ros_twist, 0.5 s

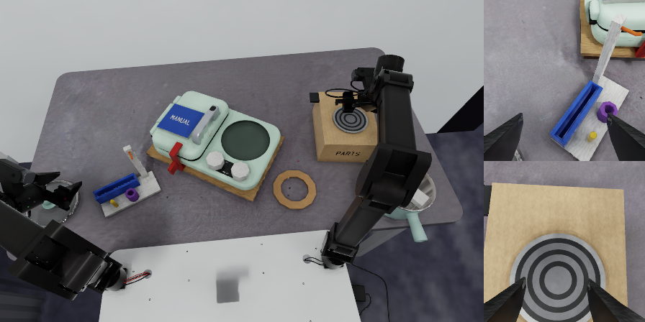R 403 -439 178, 49 -6 -87, -12 -99 0, 51. L 222 387 199, 69 -38 -61, -48 -88 0, 71. Camera -146 -44 865, 50 -3 -87, -9 -100 -1

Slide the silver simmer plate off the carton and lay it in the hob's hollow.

right_twist: {linear: {x: 0.120, y: -0.017, z: -0.071}, angular: {x: 0.05, y: 0.41, z: 0.00}}
right_gripper: {position: 0.052}
left_twist: {linear: {x: 0.000, y: 0.000, z: 0.000}, angular: {x: 0.00, y: 0.00, z: 0.00}}
left_gripper: {position: 0.072}
